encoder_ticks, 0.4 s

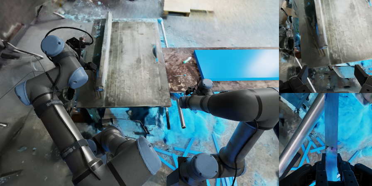R joints -79 -108 -129 -33 90 -35, 461 -347 654, 0 0 -100, 71 -71 0, 23. L joints -46 -54 -111 -85 71 40, 375 360 1088, 46 -2 -89, 1 -100 2, 88. Camera -179 24 1732, 56 4 -83, 10 -99 2
1146,819,583,1669,3075,1652,23,1528,1430,787,1081,2851,2498,88

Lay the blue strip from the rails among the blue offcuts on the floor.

1093,868,519,1683,3075,1598,0,1528,1430,787,1081,2851,2498,88
